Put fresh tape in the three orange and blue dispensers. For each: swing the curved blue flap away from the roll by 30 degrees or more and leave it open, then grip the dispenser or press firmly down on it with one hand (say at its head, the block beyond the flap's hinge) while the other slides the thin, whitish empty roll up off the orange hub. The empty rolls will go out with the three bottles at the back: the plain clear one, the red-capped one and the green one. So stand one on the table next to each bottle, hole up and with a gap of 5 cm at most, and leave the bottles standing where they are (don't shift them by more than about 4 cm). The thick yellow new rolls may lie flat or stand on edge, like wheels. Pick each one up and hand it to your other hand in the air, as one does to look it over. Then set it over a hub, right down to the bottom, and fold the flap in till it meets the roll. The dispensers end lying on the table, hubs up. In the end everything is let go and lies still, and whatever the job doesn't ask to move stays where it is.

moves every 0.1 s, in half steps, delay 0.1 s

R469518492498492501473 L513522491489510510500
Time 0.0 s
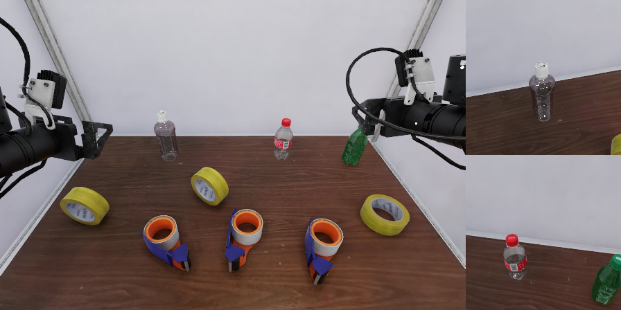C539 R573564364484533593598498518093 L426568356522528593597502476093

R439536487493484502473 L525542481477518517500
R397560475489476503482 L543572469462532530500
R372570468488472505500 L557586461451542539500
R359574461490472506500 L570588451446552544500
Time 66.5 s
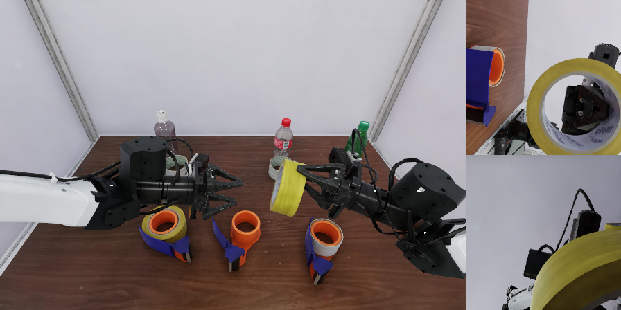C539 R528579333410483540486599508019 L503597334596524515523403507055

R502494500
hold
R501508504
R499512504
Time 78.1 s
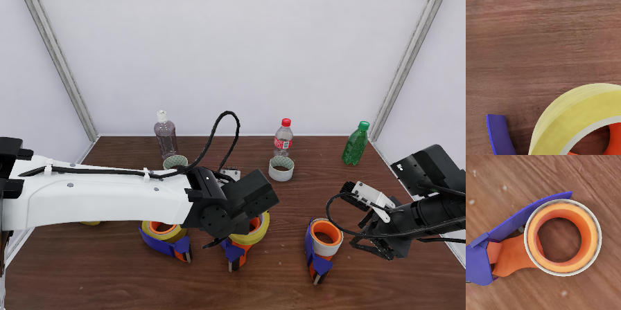C539 R564617321462587532565500576053 L496623340504578562600502491019

L497528503496506501490
L496524507
L496522509497504503490
L495522511497504503490
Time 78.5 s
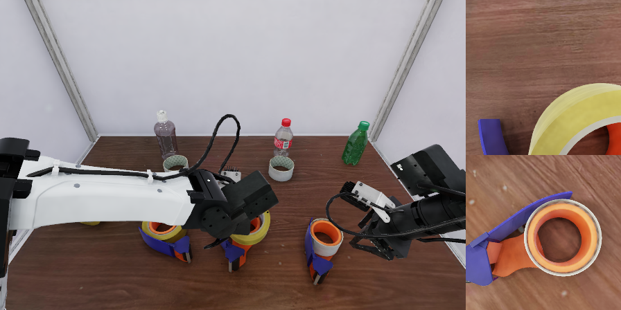C539 R564617321462587532565500576053 L497625341505578562600501491019

L497520514495506503490
L500514516495506503490
L502512517492506500490
L504514517489506501490
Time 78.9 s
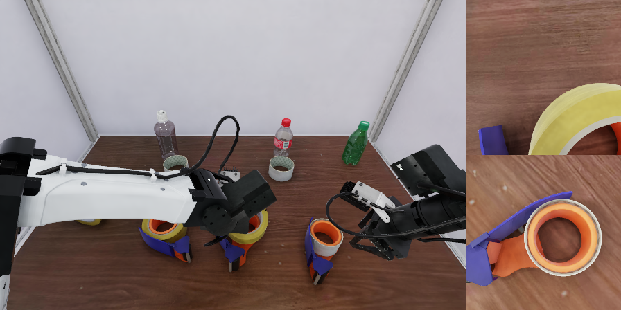C539 R564617321462587532565500576053 L496627343504579561600502491019

L506514518483506502490
L503514519481506503490
L501510513483504502490
L498514508481506502490
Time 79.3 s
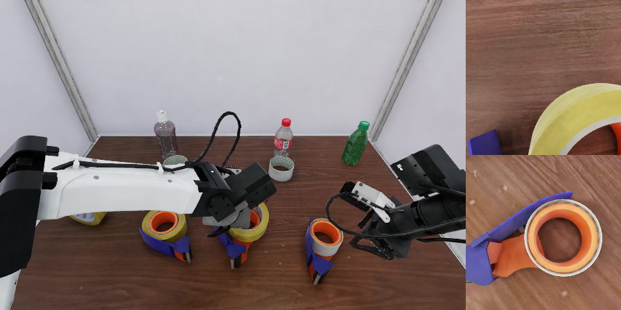C539 R564617321462587532565500576053 L497628346503582557600502491019

L498516501479506503490
L500520500474506504490
L500522498472506505490
L497522495472506505490
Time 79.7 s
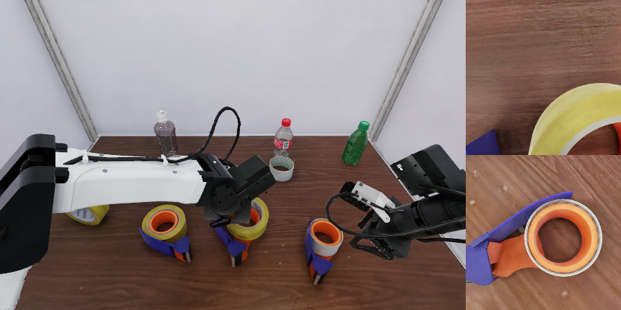C539 R564617321462587532565500576053 L497630348503587550600502492019

L496520493472506503490
L494516490477508503490
L495510488483508502490
L497508487487508503490
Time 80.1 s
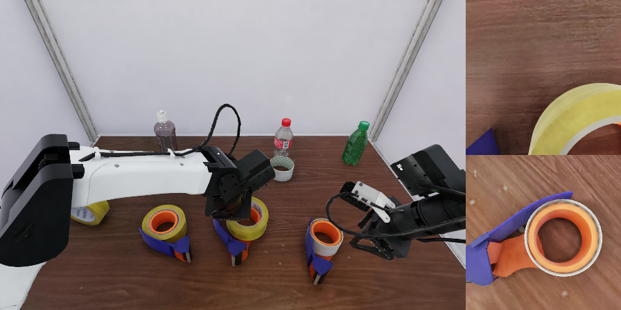C539 R564617321462587532565500576053 L497632349502591542600502492019

L499506487489508501490
L500504490491508502490
L499506489492506500490
L498504491494506501490
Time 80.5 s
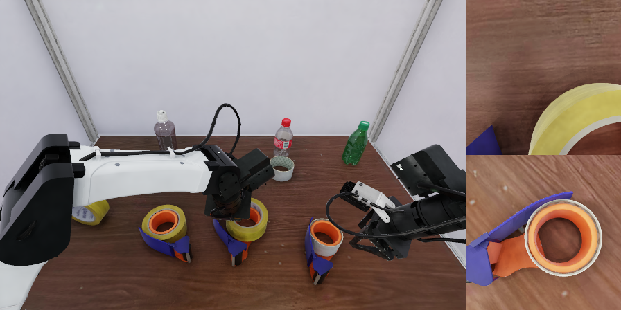C539 R564617321462587532565500576053 L497632348502592540600502491019

L498504491494504501490
L498504491
L498502493
L497502495
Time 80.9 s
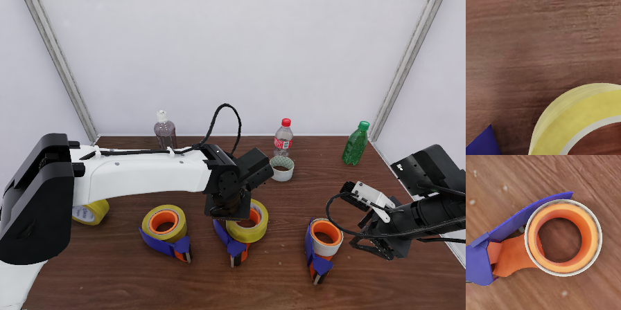C539 R564617321462587532565500576053 L497633348503592538599501489019

L497500497
hold
hold
hold
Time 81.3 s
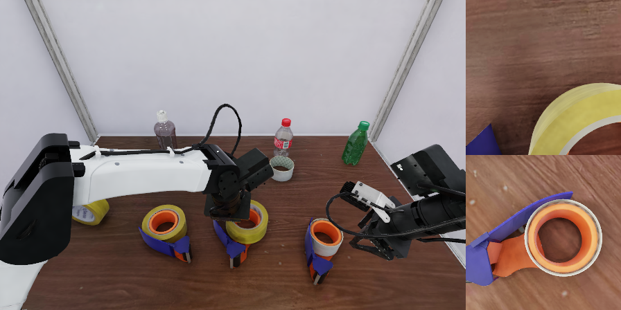C539 R564617321462587532565500576053 L497633347503593537599502489019

hold
R510496492508500508539 L498500500502500500516
R518492484515500516539 L498500500502500500516
R527490476519500523526 L498500500502500500515
